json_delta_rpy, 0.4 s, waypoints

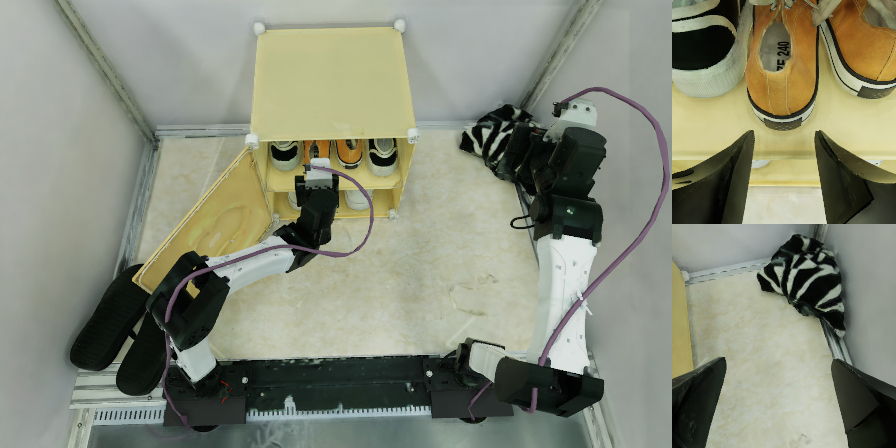R 359 -398 373, 90 -24 -37, -26 -96 -1, 85. L 430 33 194, 99 1 -15, 1 -100 0, 45. Camera -113 4 996, 47 -1 -88, -3 -100 0

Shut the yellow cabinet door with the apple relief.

{"right": {"position": {"x": -0.5, "y": -0.6, "z": -0.1}, "rotation": {"roll": -0.2, "pitch": -0.3, "yaw": -0.2}}, "left": {"position": {"x": -70.0, "y": 2.4, "z": 30.0}, "rotation": {"roll": 1.1, "pitch": 1.6, "yaw": -2.2}, "grip": 0.53}}
